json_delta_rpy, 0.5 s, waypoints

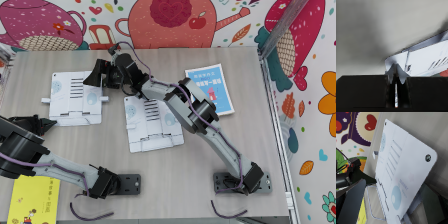R 389 322 57, 28 93 -23, 37 -33 -87, 87. L 237 486 15, 47 -12 -88, 88 2 47, 0. Camera -23 28 810, 35 0 -94, -2 -100 -1

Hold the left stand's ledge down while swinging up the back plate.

{"right": {"position": {"x": -43.1, "y": -1.9, "z": 72.1}, "rotation": {"roll": 2.9, "pitch": -18.2, "yaw": 12.6}}, "left": {"position": {"x": -3.3, "y": -1.5, "z": -5.9}, "rotation": {"roll": 0.4, "pitch": 1.5, "yaw": -0.3}}}
